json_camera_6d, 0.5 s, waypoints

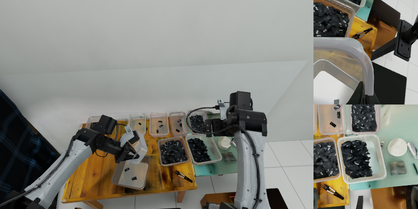R 261 104 672, 2 24 97, 100 -3 -2, 98. L -89 221 695, 77 45 45, 31 35 -88, 2. Camera 887, -3 -68 -74
{"right": {"position": [0.261, 0.104, 0.672], "rotation": [-0.022, -0.970, 0.240, 0.999, -0.027, -0.019], "gripper": 0.098}, "left": {"position": [-0.089, 0.221, 0.695], "rotation": [0.560, -0.818, -0.131, 0.311, 0.355, -0.882], "gripper": 0.002}}

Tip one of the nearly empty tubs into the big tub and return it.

{"right": {"position": [0.261, 0.104, 0.672], "rotation": [-0.022, -0.970, 0.240, 0.999, -0.027, -0.018], "gripper": 0.098}, "left": {"position": [-0.132, 0.194, 0.749], "rotation": [0.820, -0.552, -0.153, 0.230, 0.561, -0.795], "gripper": 0.000}}
